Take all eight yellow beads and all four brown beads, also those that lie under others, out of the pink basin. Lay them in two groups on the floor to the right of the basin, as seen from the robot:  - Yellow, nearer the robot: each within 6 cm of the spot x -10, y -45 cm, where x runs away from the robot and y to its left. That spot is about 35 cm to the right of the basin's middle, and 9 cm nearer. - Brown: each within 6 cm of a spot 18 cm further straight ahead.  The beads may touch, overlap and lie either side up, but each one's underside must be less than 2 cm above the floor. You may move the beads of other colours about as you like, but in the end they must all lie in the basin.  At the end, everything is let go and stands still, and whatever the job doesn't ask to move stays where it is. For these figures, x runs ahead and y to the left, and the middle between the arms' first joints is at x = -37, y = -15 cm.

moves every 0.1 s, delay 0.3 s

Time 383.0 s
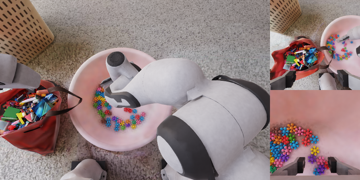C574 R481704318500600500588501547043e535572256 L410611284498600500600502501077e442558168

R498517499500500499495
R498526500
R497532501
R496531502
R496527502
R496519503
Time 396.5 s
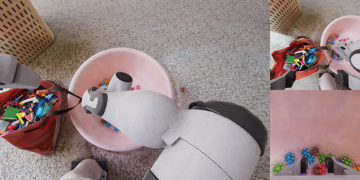C574 R460701273461582458426499568033e525566241 L410611284498600500600502501077e442558168

R489523493
R491517497
R493513499
R494510499
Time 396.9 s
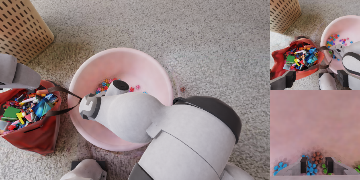C574 R456710268462583459428502570033e520570244 L410611284498600500600502501077e442558168

R495508499
R495507498
R495505499
R496504500
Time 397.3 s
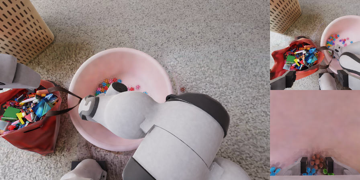C574 R455713267462583459428502570033e518572246 L410611284498600500600502501077e442558168

R497503500
R497503500
R498503500
R498503500
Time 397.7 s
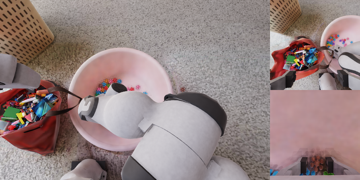C574 R455714267462583459428502570033e517573246 L410611284498600500600502501077e442558168

R499503501
R499503501
R499503500
R500503500
R500503500
R500502500
R500502500
R500502500
R500502500
R500502500
R500503499500500500506
R501503499500500500506
R502503498499500500516
R503502497499500500513
